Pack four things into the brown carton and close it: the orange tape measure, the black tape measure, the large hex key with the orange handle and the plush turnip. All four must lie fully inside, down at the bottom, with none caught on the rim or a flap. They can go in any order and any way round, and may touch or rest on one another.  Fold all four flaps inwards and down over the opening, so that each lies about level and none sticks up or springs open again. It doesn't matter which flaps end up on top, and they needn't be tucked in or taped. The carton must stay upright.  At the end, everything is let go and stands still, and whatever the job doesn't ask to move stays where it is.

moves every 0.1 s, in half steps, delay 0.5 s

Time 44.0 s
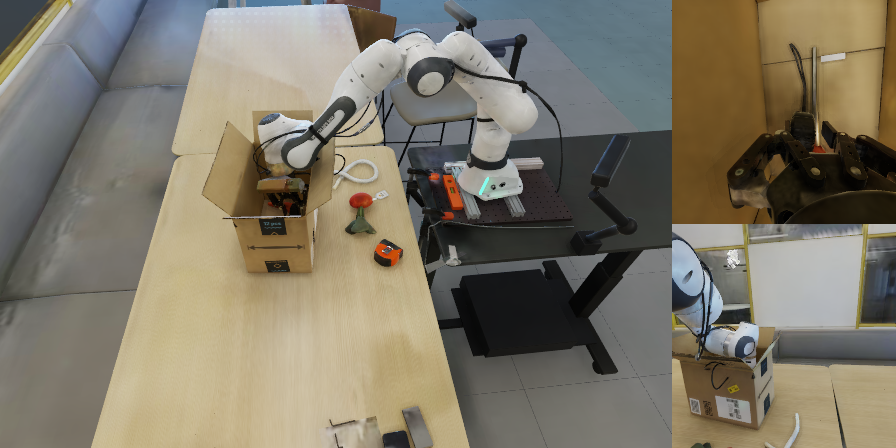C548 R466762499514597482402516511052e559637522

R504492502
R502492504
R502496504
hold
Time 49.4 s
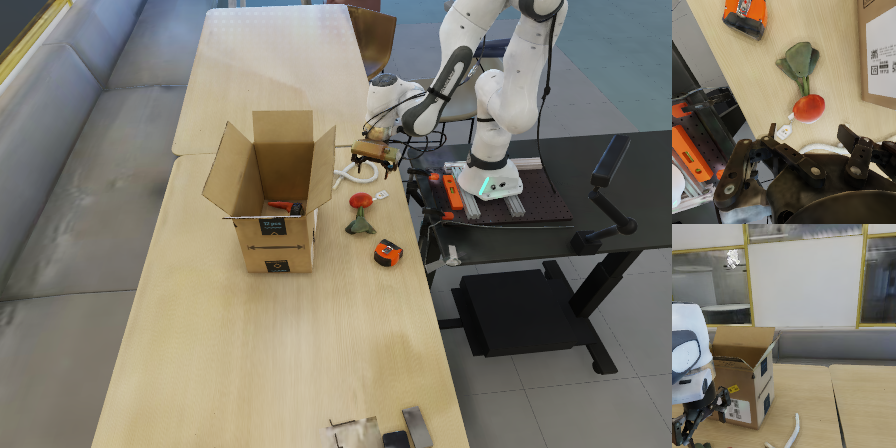C548 R533738518497600498404498530087e619594534

R463536505
R464530503
R466526501502504500500
R468524501
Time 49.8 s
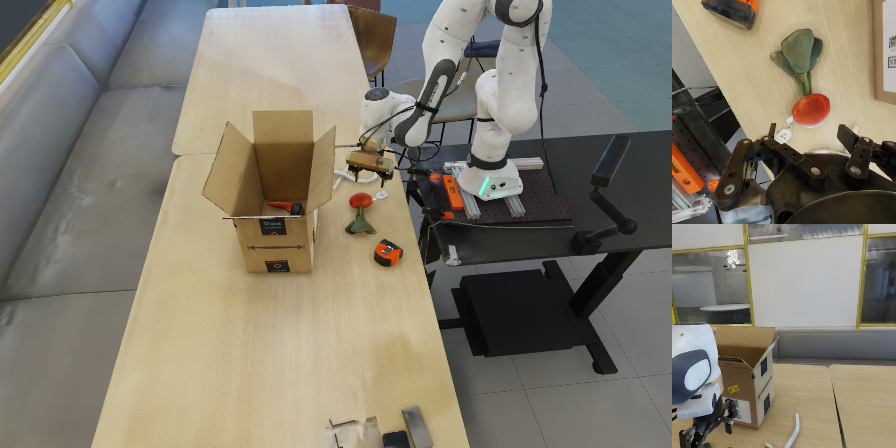C548 R531748520500600499405500531087e606597532

R468522501
R468522501
R470518501
R472514499
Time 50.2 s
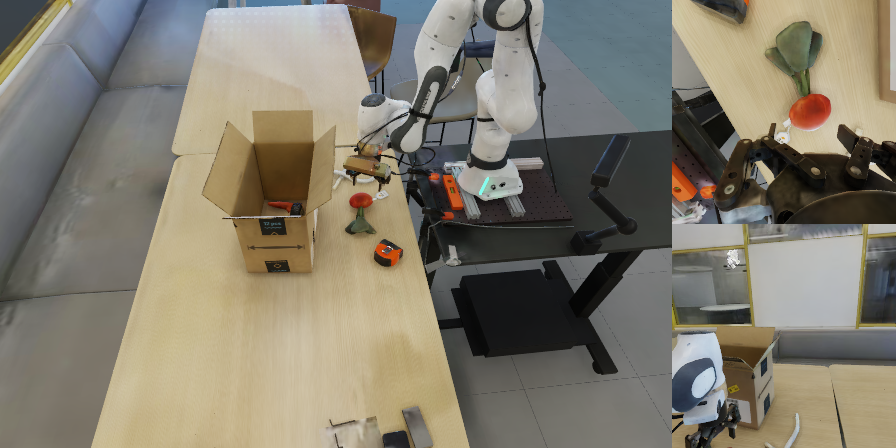C548 R529753521501600499405501532087e600599531

R472508499
R474504500
R474502500
R474502500
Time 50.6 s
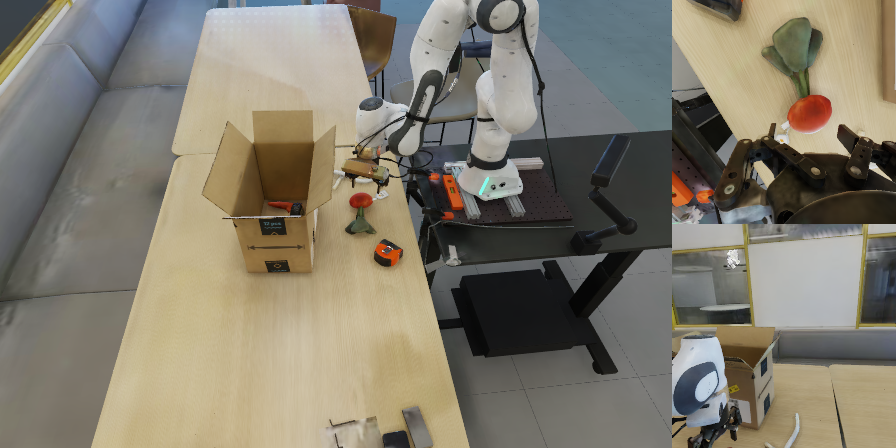C548 R529756521501600500406501533087e597601530

R478502498
R484504499
R492504497
R498502496
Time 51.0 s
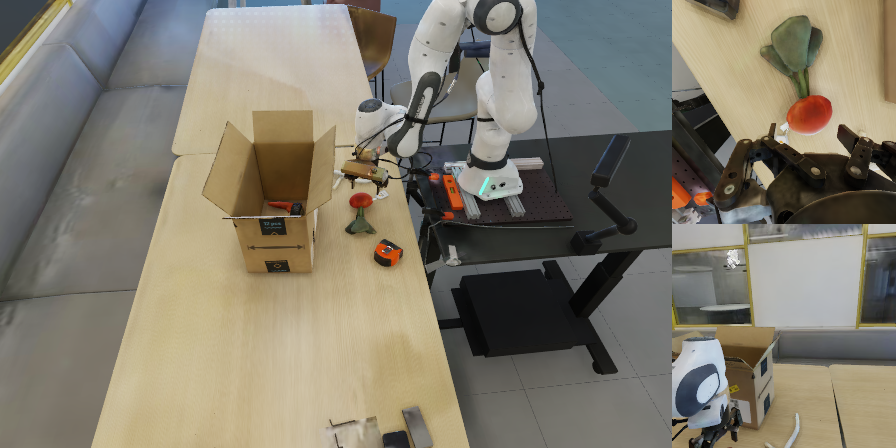C548 R528757521501600500406501533087e595601530

R502500496
R504498498
R502498498
R502498500
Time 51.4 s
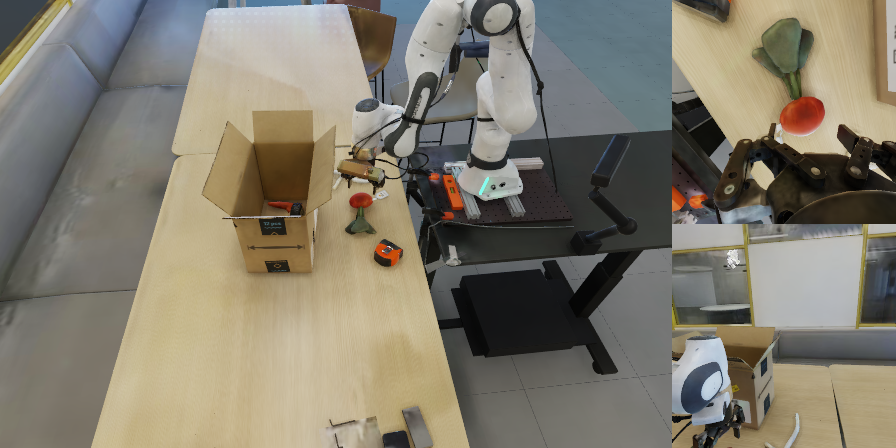C548 R525757521500600500406500534087e594602530

R502496500
R502496500
R502498500
R502498500
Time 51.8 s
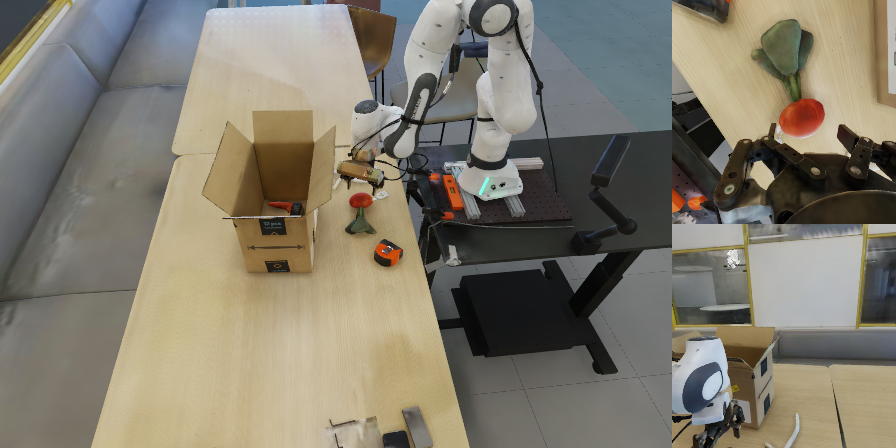C548 R525758521500600500406500534087e592603530

R502498500
R500524500
R496552498
R498578498
R500598498
R500596498
R496584498
R492558497
R490536497
R490520497
R490510497
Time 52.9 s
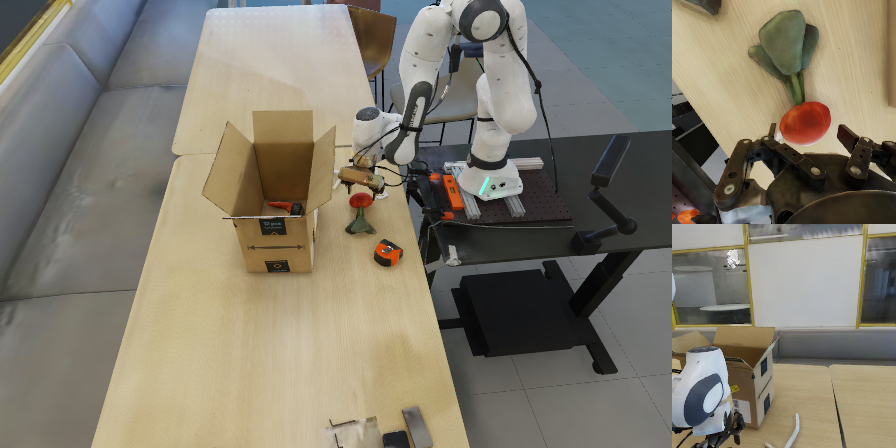C548 R526766521500600500406500534087e587606529

R492508497
R494508497
R496508498
R498508498
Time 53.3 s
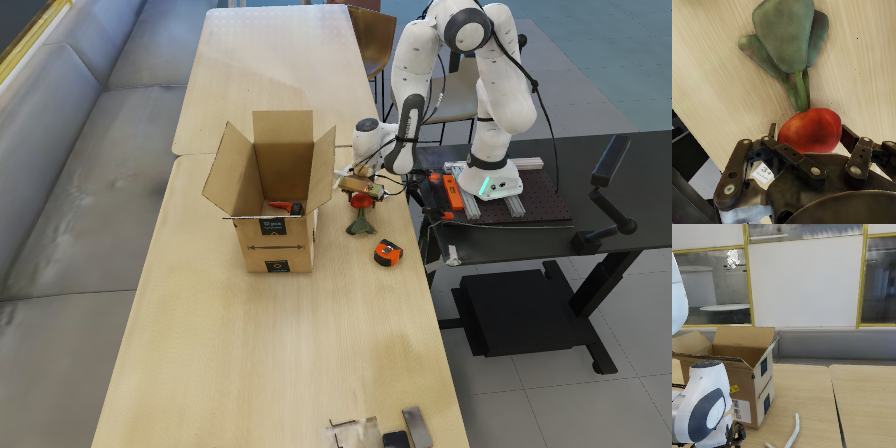C548 R526774521500600500406500533087e579612528

R500506500500500498460
R500502500500498498460
R500500500500498498460
R502498500500498498460
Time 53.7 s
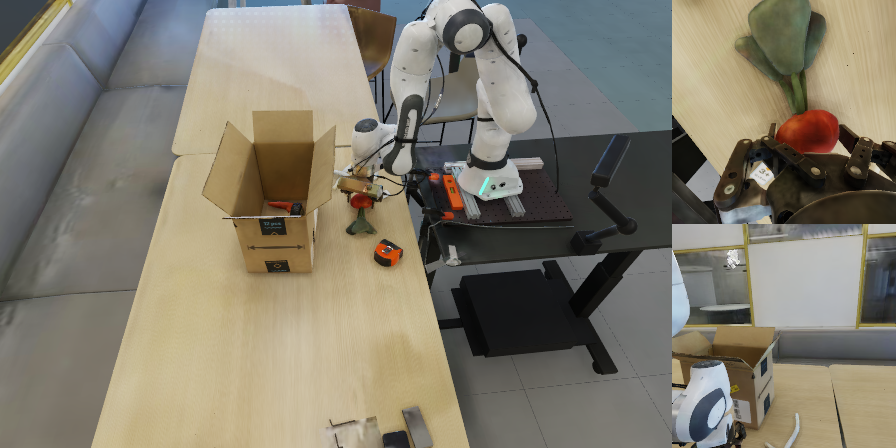C548 R525774521500600500406500534087e579612528

R502498500500498498460
R504498500500498498460
R504498500500500498460
hold
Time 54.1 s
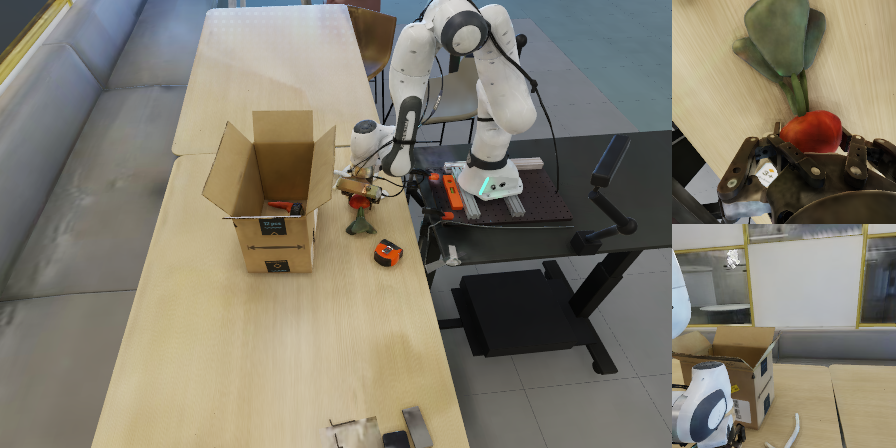C548 R525775521500600500406500534074e578613528

hold
hold
hold
R502484500
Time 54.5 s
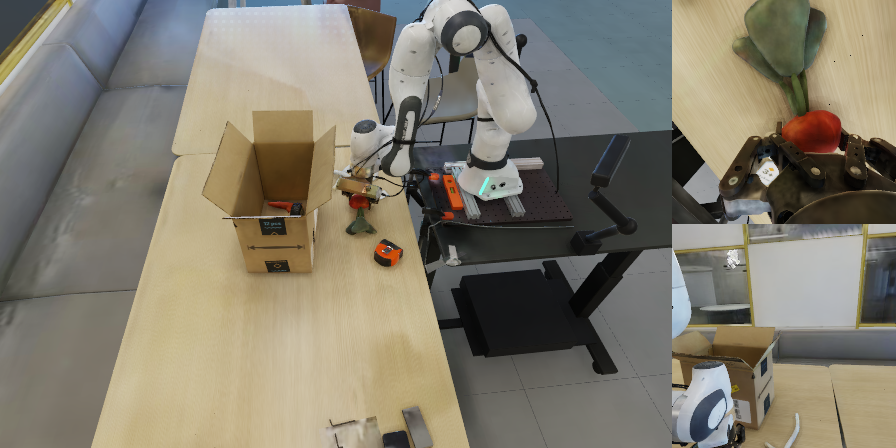C548 R524775521500600500406500534072e578613528

R502470498
R502436498502494500490
R502404498504490500490
R506370497508474501490
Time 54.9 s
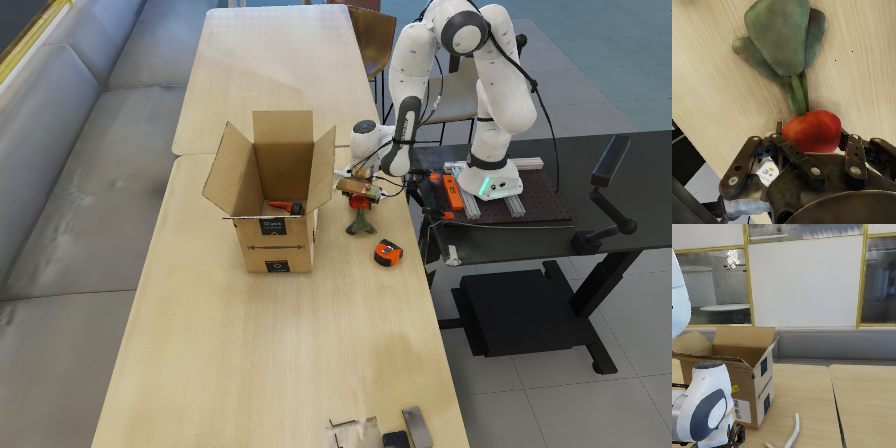C548 R525775520501600500406501534072e578613528

R512348497510460503490
R520346500512450505490
R526352502511448507490
R528364505511446507490
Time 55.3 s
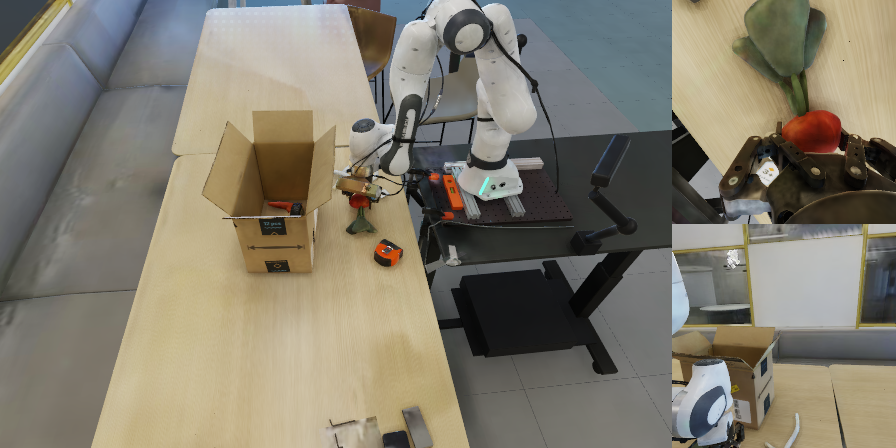C548 R525773520502600500406502533072e581611528

R528374505513444509490
R524382504513444509490
R522386502511444509490
R520388500511444509490
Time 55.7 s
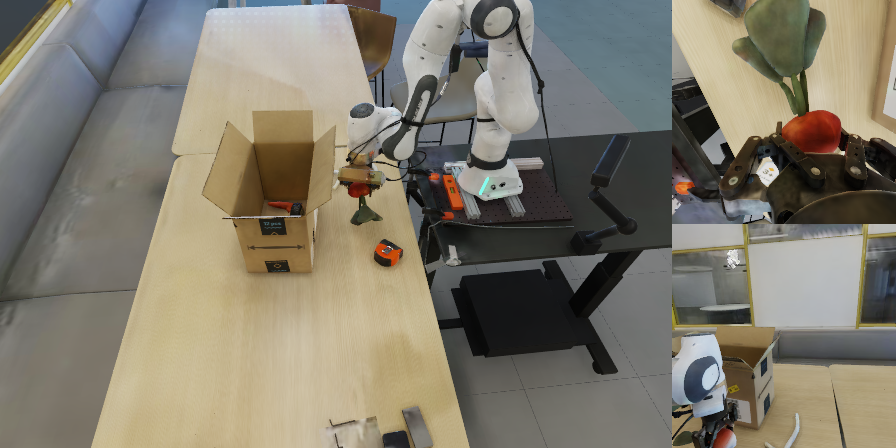C548 R524754517502600505401501515072e595602528

R516390499511444511490
R512390499511442511490
R510392499511442511490
R508392499511442509490
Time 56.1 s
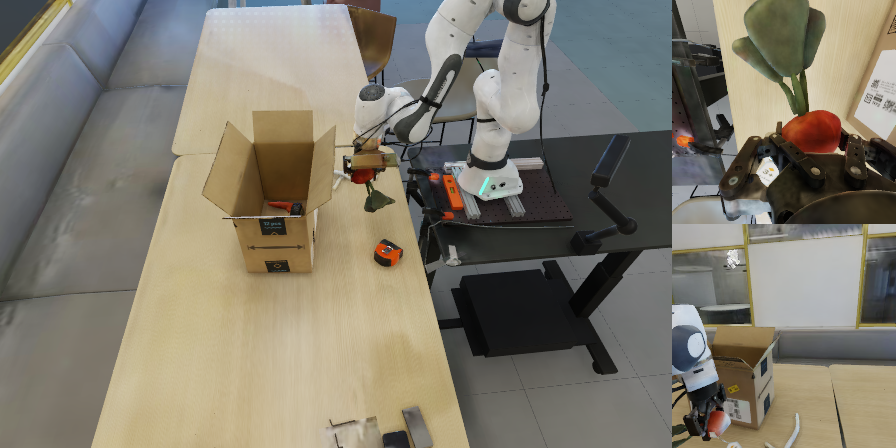C548 R526737516498599510401499487072e612596532

R504394498511444509490
R498396500509442509490
R490396499509442509490
R482400500509442507490
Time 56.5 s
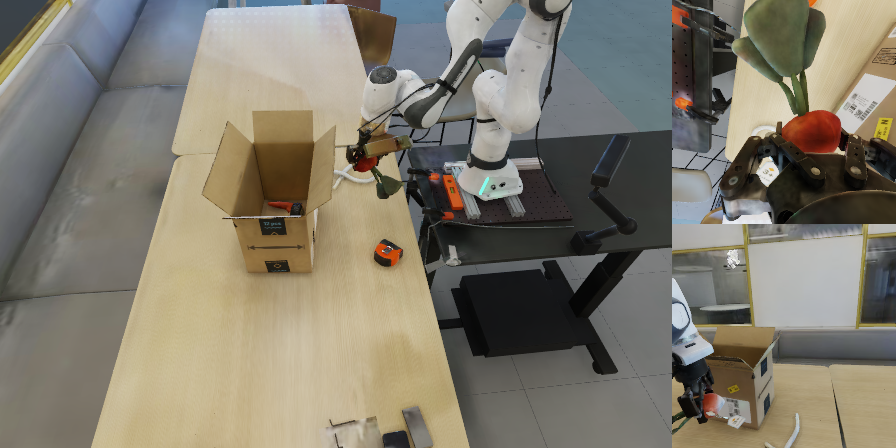C548 R527722515492599513408497460072e627594536

R476402500510444505490
R470410497508444505490
R464418497508444503490
R456430494506444501490
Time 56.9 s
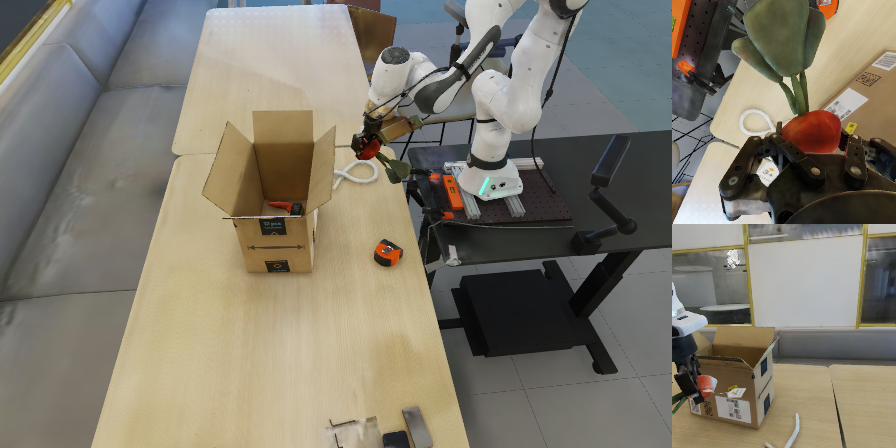C548 R527707513485598513423497436072e639594541

R451438491504444500490
R445448489502444498490
R441458487502444496490
R433468484503444494490
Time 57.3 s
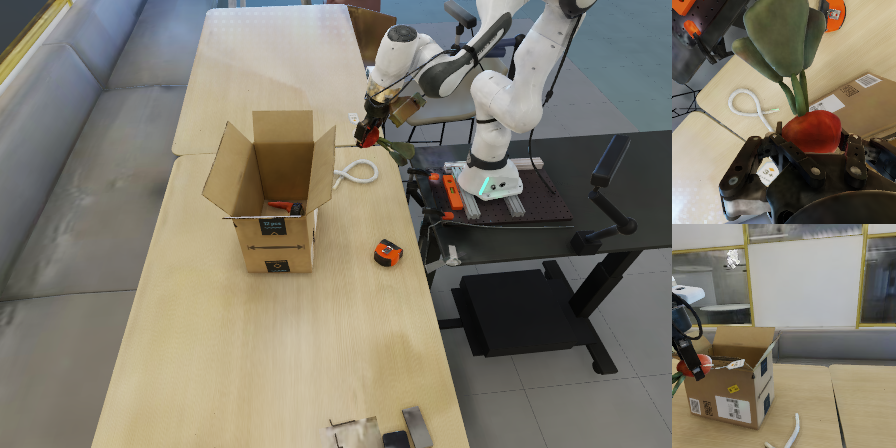C548 R525693511480597511445498416072e645595545

R427474483503446492490
R423480481503446492490
R419482483505446492490
R417484482505446492490
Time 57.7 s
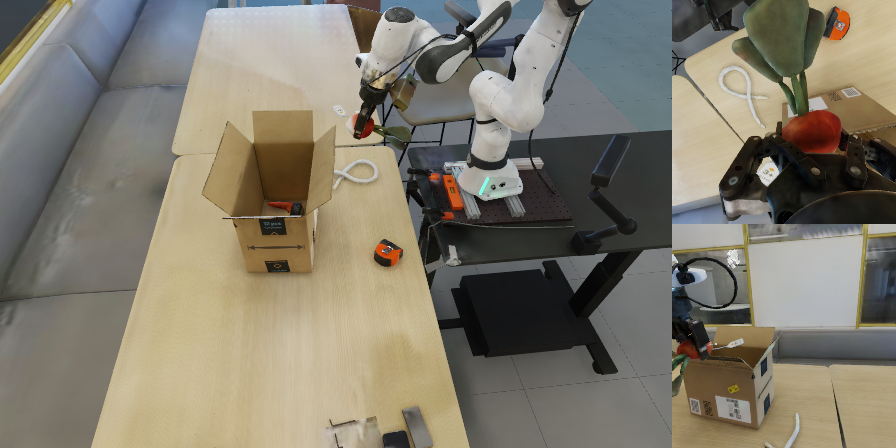C548 R520684510478597506471499404072e643595547

R413486484507446491490
R411488484507446491490
R407490483507446491490
R405496483507446493490
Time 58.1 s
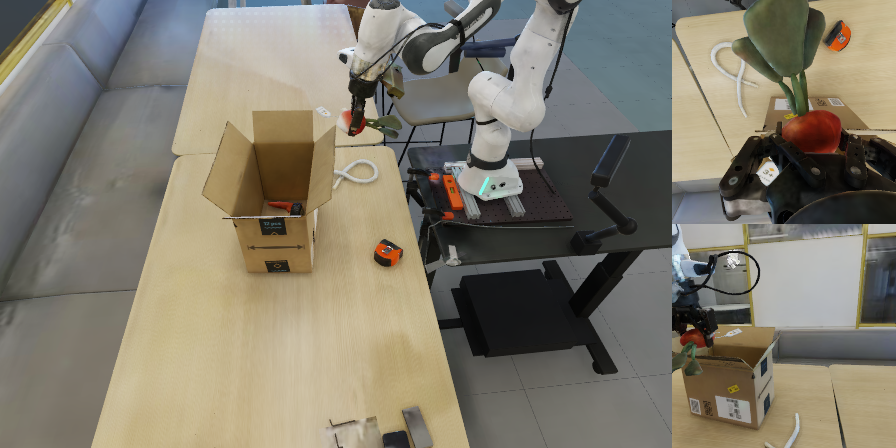C548 R513680507481598500500500400072e636594546

R403498485509446493490
R405504487509450493490
R411506490509456495490
R418508494508464497490
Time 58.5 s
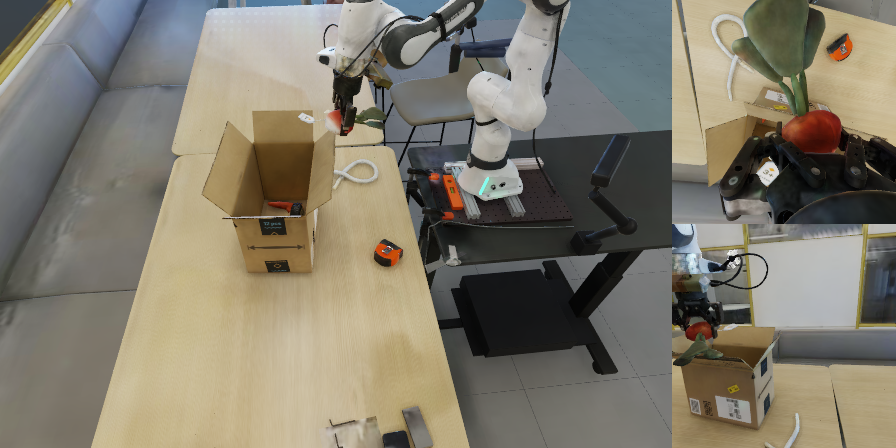C548 R504677503487599496528500404072e626594542

R428510497508470499490
R438510502508476499490
R445510507506482499490
R451508510506486501490
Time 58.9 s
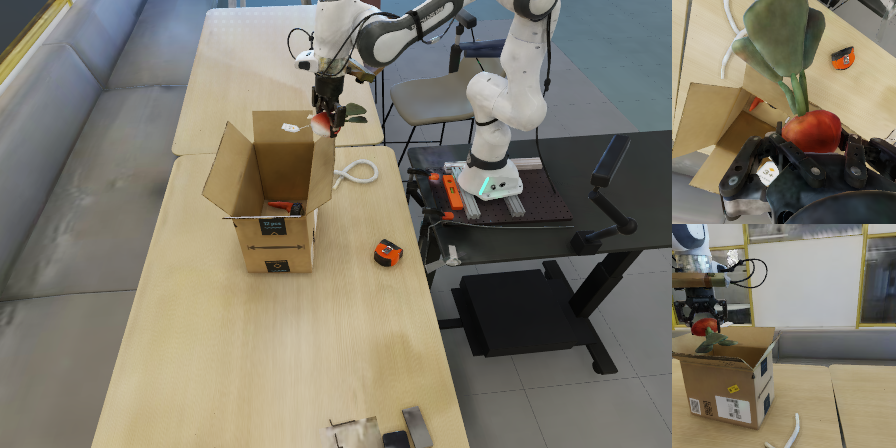C548 R495677499493600494554498416072e615595534

R453508512506488501490
R455508514504490500490
R457508514504490500490
R458508518504494502490
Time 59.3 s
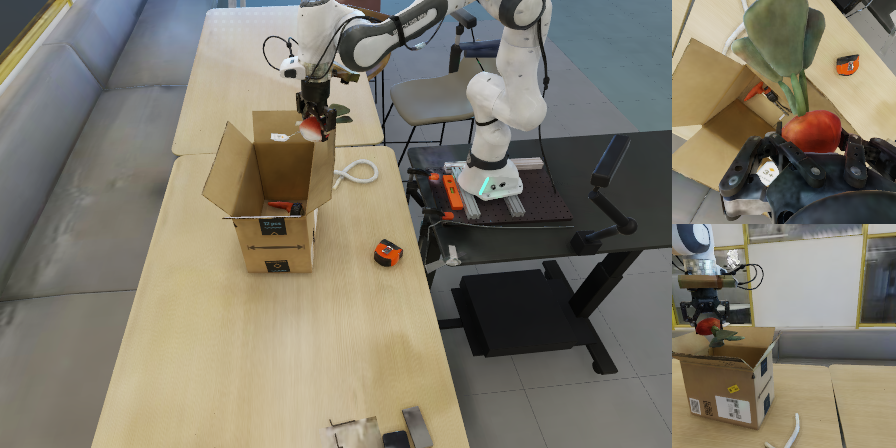C548 R488678496496600494567498426072e606597528

R464506519504496502490
R470504519
R474502520
R476502522504504502490
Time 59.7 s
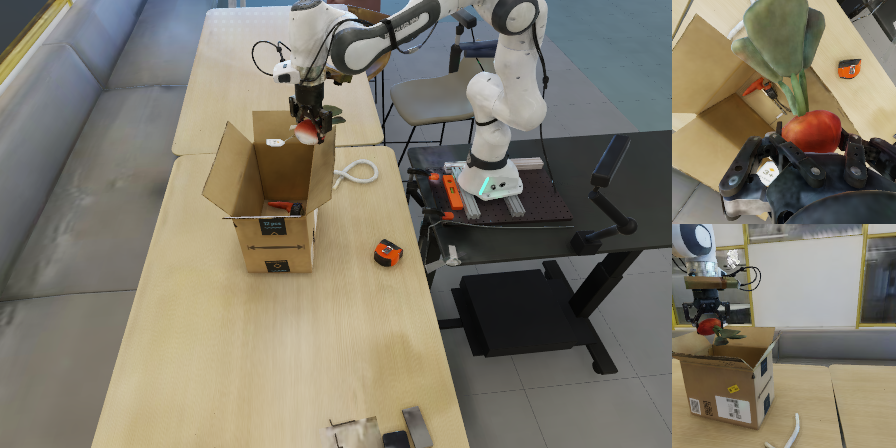C548 R485679495498600495573498432072e602599525

R476502522504504502490
R478504520504504502490
R485504513
R491502507
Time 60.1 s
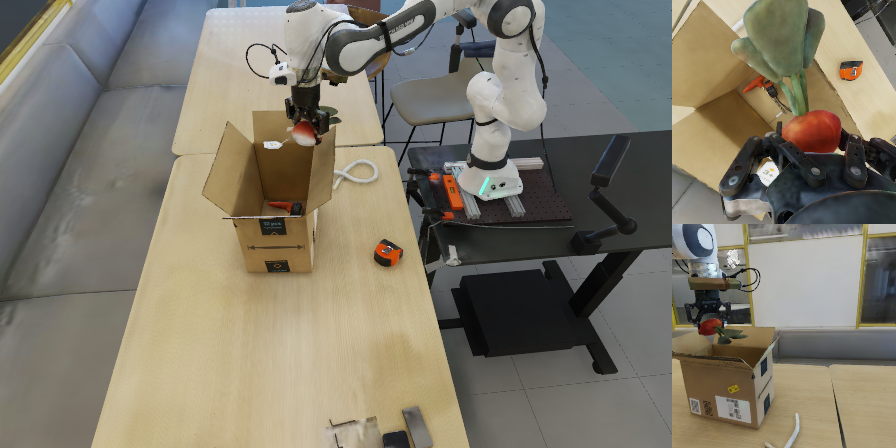C548 R483680494499600495576498434072e600600524

R496500502
hold
hold
hold
